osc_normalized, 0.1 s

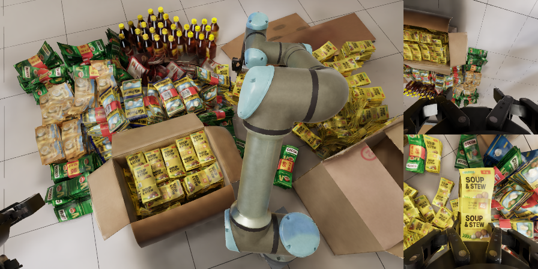R 628 -537 259, 0 0 -100, 69 72 0, 63. L 370 307 664, 49 -2 -87, 2 100 -1, 88. Camera 89 12 1247, 36 -21 -91, -51 -86 0

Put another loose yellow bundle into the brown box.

[-0.065, 0.082, 0.095, 0.001, 0.001, 0.073, 0.48, 0.000, 0.000, 0.000, 0.000, 0.000, 0.000, -1.00]
